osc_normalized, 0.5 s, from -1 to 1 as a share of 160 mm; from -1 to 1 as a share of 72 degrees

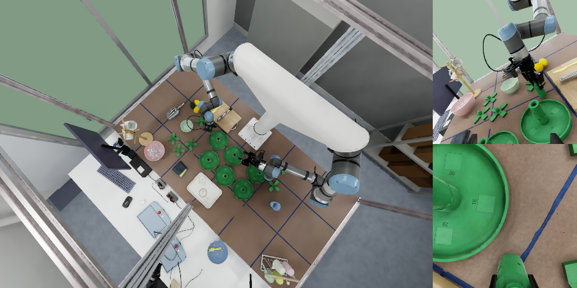R 272 -387 67, 0 0 -100, 49 -87 0, 42. L 323 24 291, 18 -92 -33, -86 2 -51, 88. Camera 554 -51 1503, -13 -12 -98, -67 74 0

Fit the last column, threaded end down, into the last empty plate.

[0.085, 0.463, 0.524, 0.243, -0.096, 0.067, 0.98, 0.000, 0.000, 0.000, 0.000, 0.000, 0.000, -0.99]
